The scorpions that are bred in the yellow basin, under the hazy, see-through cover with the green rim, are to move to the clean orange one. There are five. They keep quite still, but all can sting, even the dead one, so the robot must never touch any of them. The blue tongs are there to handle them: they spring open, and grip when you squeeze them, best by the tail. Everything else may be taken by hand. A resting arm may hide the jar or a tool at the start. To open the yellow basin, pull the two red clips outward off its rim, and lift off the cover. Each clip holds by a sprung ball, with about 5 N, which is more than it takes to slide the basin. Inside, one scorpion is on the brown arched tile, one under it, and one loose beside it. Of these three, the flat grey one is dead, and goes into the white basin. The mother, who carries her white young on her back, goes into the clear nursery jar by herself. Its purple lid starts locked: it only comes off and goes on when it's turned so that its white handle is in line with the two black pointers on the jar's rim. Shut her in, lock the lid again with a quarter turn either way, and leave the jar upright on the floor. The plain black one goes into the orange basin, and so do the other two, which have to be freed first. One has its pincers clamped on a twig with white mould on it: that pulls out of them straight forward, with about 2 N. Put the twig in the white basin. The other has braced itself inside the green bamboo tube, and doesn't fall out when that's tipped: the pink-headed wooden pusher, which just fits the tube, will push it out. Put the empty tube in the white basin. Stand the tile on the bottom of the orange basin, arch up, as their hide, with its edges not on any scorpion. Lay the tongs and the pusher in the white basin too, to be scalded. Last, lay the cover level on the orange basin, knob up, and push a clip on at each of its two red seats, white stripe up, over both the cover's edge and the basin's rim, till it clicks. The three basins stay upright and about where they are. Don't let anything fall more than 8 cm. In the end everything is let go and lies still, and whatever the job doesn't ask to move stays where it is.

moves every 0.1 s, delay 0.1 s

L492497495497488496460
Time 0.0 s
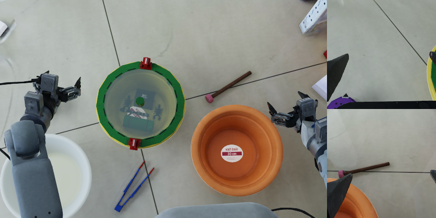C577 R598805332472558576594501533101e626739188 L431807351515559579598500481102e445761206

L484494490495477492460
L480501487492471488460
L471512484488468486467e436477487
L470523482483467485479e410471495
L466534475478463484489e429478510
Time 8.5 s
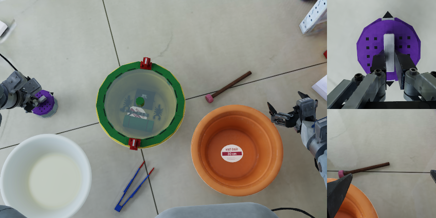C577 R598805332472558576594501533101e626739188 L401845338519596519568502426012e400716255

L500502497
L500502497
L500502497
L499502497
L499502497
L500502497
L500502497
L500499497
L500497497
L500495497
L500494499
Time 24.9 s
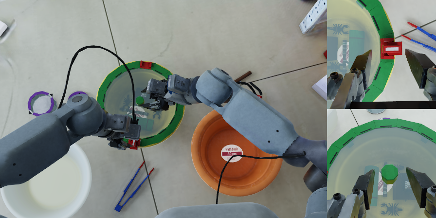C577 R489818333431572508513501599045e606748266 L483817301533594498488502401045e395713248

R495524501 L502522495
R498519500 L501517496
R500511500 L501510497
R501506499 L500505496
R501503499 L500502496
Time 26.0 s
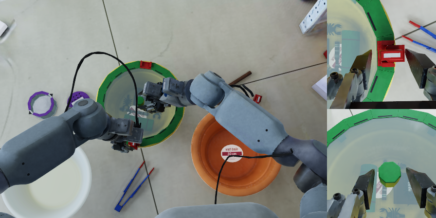C577 R486827334432573508513501599045e601750267 L485826299533594497487501401045e398717250

hold
R500500500500499500460 L500500499500500501460
R500500500500499500460 L500500499500500501460
R500500500500500500465 L501500500500500500466
R500499501500500500474 L501499500500500500473
R500499501500500500474 L501499500500500500473
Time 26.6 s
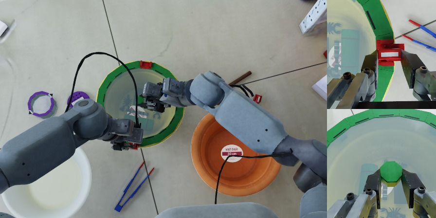C577 R486828333432573508513502599026e601750267 L484826299532595497488501401028e398717250

R500499501500500500474 L501499500500500500473
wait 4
R501500501 L501501496
R501501500 L500501492
L499501489
R500502500 L499501486
L498501483
R502502501 L499501480
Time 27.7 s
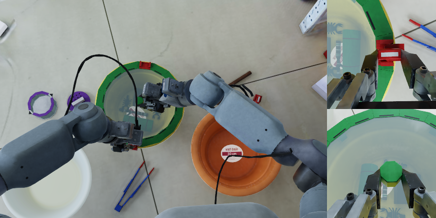C577 R486828333432573507512502599026e601750267 L484826298532595499488503401028e397717248

R503502502 L498502473
R502502501 L495502472
R502502501 L478521478499494500490
R503502501 L464538489500489500490
R503502501e504496503 L462552493499489502490
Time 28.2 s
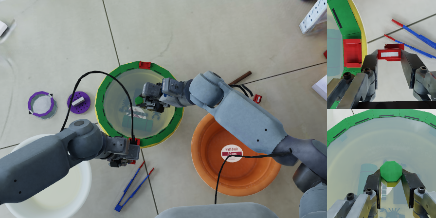C577 R486828333432573507512502599026e600750267 L480831287533594500492502400028e394716242

R502501501e504496504 L474556493499493502490
R503502500 L489544495499497500490
R502501500 L493530496e509517496
R502501500 L496518501e506512496
R502501500 L498513500
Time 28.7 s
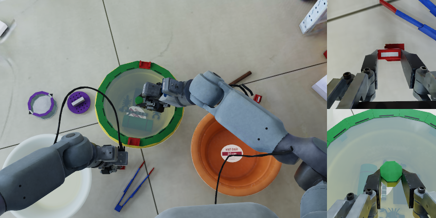C577 R486828333432572507512501599026e601749268 L472851285532595501500501400028e397722238

R502501500 L497507501
R502501500 L498503501
R502501500
R502501500
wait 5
R501495500 L499500500500500500519
R501488500 L499500500500500500519
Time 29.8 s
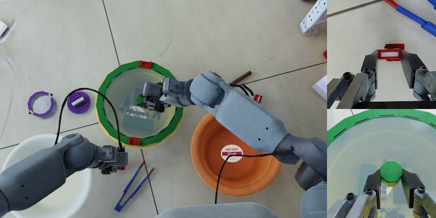C577 R487828333432573508513501599026e602749268 L472853285532595501501501400028e398724238

R500474501500501500490 L499500500500500501516
R497461504501502501490 L499500500500500501505
R506460526501507501490 L500486500501501500500
R517467545500512500490 L501473500
R529478557501514499490 L500470498509515500500
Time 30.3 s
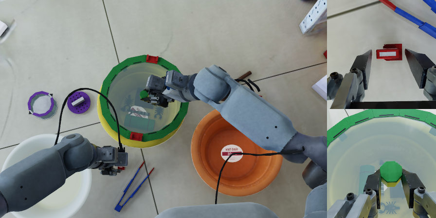C577 R492818338435575512521503598026e606747269 L471850285531595501500502400045e397722237

R530484557501513499490 L503473495517529501500
R532490555500512499490 L505480483518534502500
R533491556500513500490 L508484480517534502500
R533494555500514500490 L507489478517534503500
R532497554500514500490e494490516 L506491478517533504500
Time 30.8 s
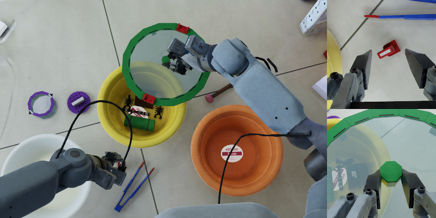C577 R510814366443578526544502590026e605743275 L472840281531594514449529419045e391712234

R533502553501515500490e492492515 L506494476516533505500e495493489
R535506553502516500490 L506496477517533506500e496496489
R534515547501519501490 L506499476516532507500
R535520545501521501490 L506501474515532508500
R530534530502524503490 L505504476516532509500
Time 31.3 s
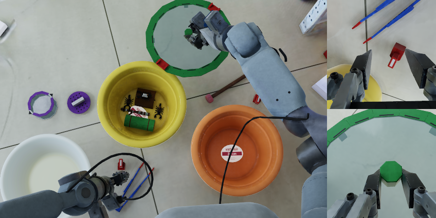C577 R529820392455578543569500572026e599742279 L475838272531591526410537476045e389710231

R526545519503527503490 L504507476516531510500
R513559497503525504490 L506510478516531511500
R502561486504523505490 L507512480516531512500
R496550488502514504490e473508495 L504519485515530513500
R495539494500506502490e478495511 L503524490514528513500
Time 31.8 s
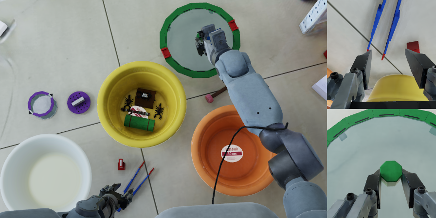C577 R539845396474573563593501537026e585750272 L478842264531588537410514541045e391713232

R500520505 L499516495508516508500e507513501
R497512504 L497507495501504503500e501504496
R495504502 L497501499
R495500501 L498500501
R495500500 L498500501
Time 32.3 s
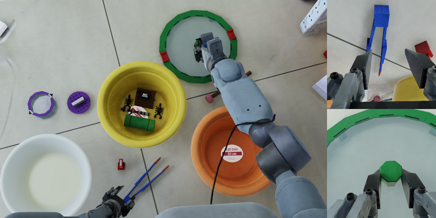C577 R539854396476573565594501534026e578748276 L479847262530587539419501559045e394718233

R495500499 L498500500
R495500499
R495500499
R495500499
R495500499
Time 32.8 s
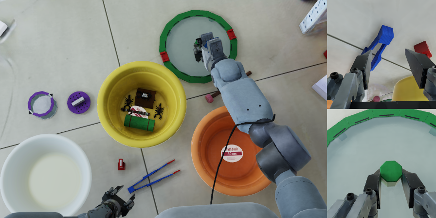C577 R539854396476573565594501534026e578748276 L479847262530587539419501559045e393718233

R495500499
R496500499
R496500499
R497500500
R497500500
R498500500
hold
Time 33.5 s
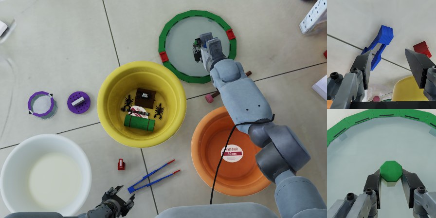C577 R538854396476572565594501534026e578748276 L478847262529587539419501559045e393718233

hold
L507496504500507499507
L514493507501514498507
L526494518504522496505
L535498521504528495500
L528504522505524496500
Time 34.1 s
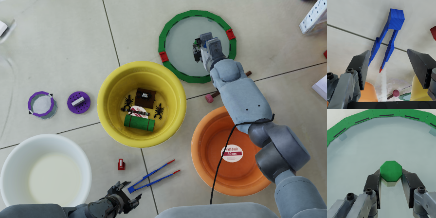C577 R538854396476572565594501534026e578748276 L487845265543585532436503577051e393717236

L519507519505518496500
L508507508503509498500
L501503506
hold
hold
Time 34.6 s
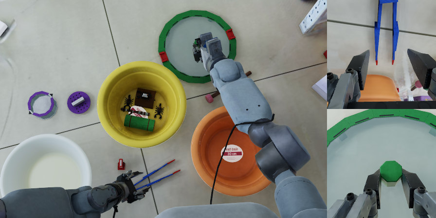C577 R538854396476572565594501534026e578748276 L493847271552581526453501588051e396718243

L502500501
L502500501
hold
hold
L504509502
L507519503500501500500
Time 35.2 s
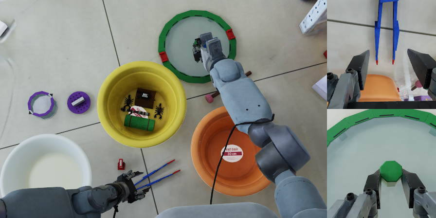C577 R538854396476572565594501534026e578748276 L494848271552581526454501589051e397719243

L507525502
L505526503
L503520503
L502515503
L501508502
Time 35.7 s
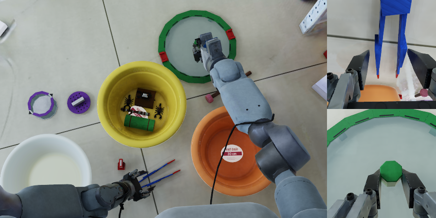C577 R538854396476572565594501534026e578748276 L497858272552581526455501589051e402726246

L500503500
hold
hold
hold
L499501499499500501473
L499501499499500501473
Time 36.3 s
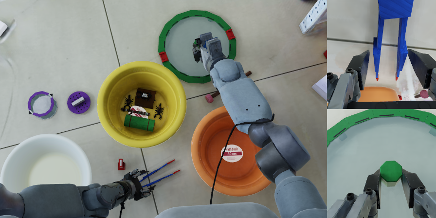C577 R538854396476572565594501534026e578748276 L498859272553581526455501589048e403727246

L498501501500500501481
L497501503501500501493
L497501503501500501495
L497501503500500501495
L497501502
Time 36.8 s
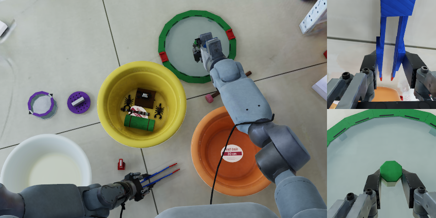C577 R538854396476572565594501534026e578748276 L498859272553581525455502589029e403727246

L497501502500500500506
L497501502
L497501502
L497501502
L497501502
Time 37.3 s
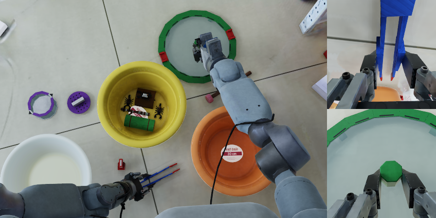C577 R538854396476572565594501534026e578748276 L498859272553581525455502589029e402726246

L497501502
L497501502
L497501502
L498485502
L498470501
L503448504495493497500
L507435506488486493500
L510432518483480490500
L512436527480476488500
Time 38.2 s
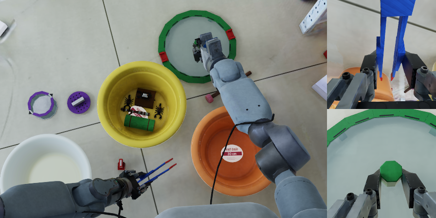C577 R538854396476572565594501534026e578748276 L496840273553582521442516580029e395716243

L511445536479475489500
L509454539478475490500
L508462544478475491500
L505469546477475492500
L504476550476475493500e507507511
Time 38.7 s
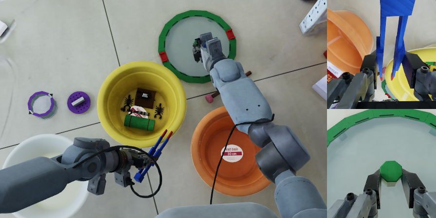C577 R538854396476572565594501534026e578748276 L500818286560579513423552536029e391707241

L504479551476475494500e510510515
L503484551476475495500
L502488551475475496500
L501492553475476497500
L500495552474476497500
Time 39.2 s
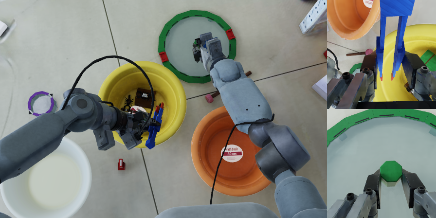C577 R538854396476572565594501534026e578748276 L503809311565576503431562463029e397712252

L498499551473476498500
L497503552473475500500
L497507549473476501500
L497510545473476501500
L495517536473477502500e535518522
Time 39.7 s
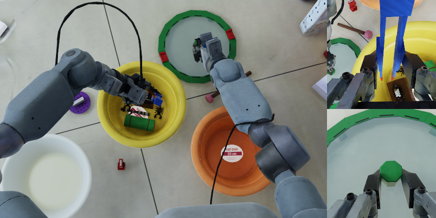C577 R538854396476572565594501534026e578748276 L504810333569572494460530413029e410718268

L494522528473478502500e536520519
L496515515484486500500
L495507506496495501500
L498500502
L501498501
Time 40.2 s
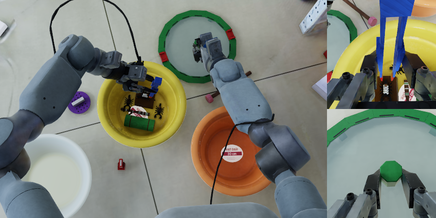C577 R538854396476572565594501534026e578748276 L502816342570570490483503402029e421724275

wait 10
L499511501
L498523501
L499526499
L498524497
L499513498
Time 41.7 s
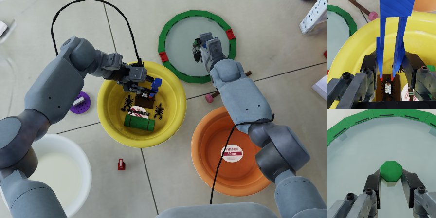C577 R538854396476572565594501534026e578748276 L502822343570570490483504402029e425726276

L500506498
L500503498
L501502498
L501502497
L501502497
L501502497
L502502497
L502502497
L501501498
L501501498
L501501498
L501501498
L501501498
L501501498
L501501499
hold
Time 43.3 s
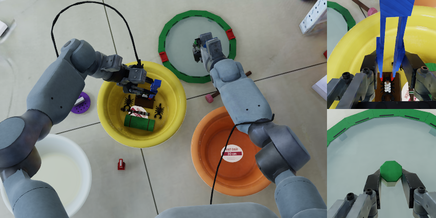C577 R538854396476572565594501534026e578748276 L502824342570571490483503402029e426727276

hold
L499501500500500500490
hold
L500500500500500500484
L500500500500500500487
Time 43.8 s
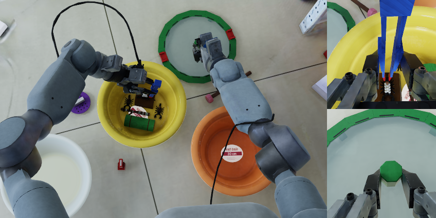C577 R538854396476572565594501534026e578748276 L502824342570570490483503402025e426727276

L500500500500500500488
L500500500500500500488
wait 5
R499500500500500500524 L500491500
R499500499500500501524 L500482499
R499500500500500501521 L495462502500497500490
R501500500500500500507 L492446505501493500490
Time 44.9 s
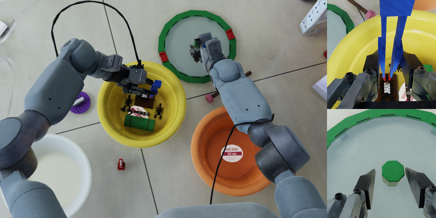C577 R537854396475572564594501534045e578749276 L501820341570571490483502401025e422725274

R502485501 L476446508502488501490
R501471501 L464454507502485501490
R492451496499493497500 L450470507501484501490e463486463
R483440488497486493500e546496493 L446480508501484500490e470491464
R470441477498481491500e543490498 L442492508501484499490
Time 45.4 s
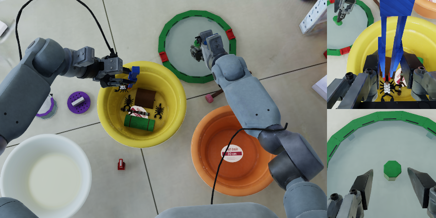C577 R538844392475577559592499539049e588749272 L483800345569572508508503400025e403715261

R460451466498478490500 L439496509501484499490
R454465456497478491500 L438502509500485500490
R455472454497478491500 L436505510501485500490
R460483453498476489500e522440550 L436508510501484499490
R457491451498475490500 L435511509500484498490e494503480
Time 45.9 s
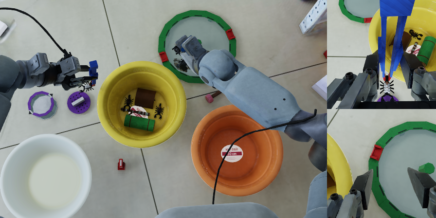C577 R519826372470585543571490570049e606735282 L453800348565571527535504406025e394712247

R458502451497476492500 L436514509501484498490e498508484
R456509451496476493500e477474528 L435515509501483497490
R459523457496476494500e466480526 L434519507501482497490
R463533465497477495500 L434521507501481497490
R481539483498483495500 L447524502501482496490
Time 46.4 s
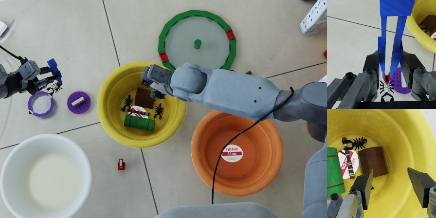C577 R496831346465591523533489594049e597721297 L422807352558567547560503420025e393714240

R491539496498489496500 L460524500502483496490
R501522506500496497500 L480515498501491498490
R504508505 L493505499
R503502502 L499497503
R502501501 L500498503
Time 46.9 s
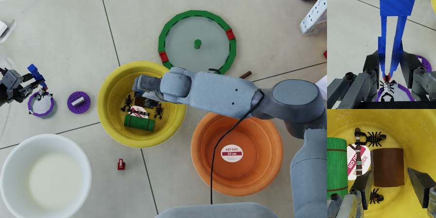C577 R492842343466593516519490598049e585722299 L409815351552564557573502432025e394718238

L499497503
L499497502
L499497502
L499497503
L499497503
L499497502
L499497502
L499498502
L498498503
L498497502
L499497502
L499497503
L498498502
L498497502
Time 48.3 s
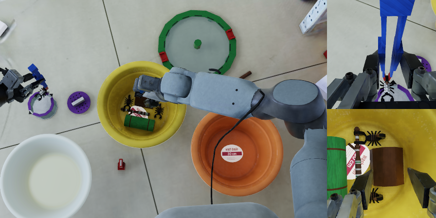C577 R492843343467593517519490598049e585722299 L409815351552564557573502432025e394718237

L499497502
L499498502
L498498502
L498498502
L498497502
L499497502
L499498502
L498498502
L498498502
L496498497
L495498491
L493501483
L494503479
L496509484
L497513491
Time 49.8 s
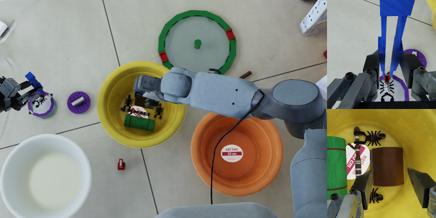C577 R492843343467593517519490598049e585722299 L407816345552563558573502432025e392716234

L498513497
L498513498
L498512499
L498512500
L498511500
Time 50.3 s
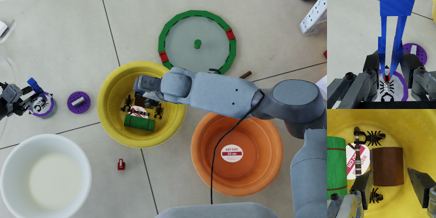C577 R492843343467593517519490598049e585722299 L407822342552563558573502432025e394719234

L498510501
L498510502
L498510502
L498510502
L497510502
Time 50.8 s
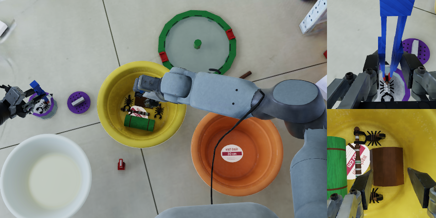C577 R492843343467593517519490598049e585722299 L407828342552563557573502432025e397723237

L498505502
L498501501
L498498502
L498498502
L498498501
L498498501
L498499501
L498499502
L498499502
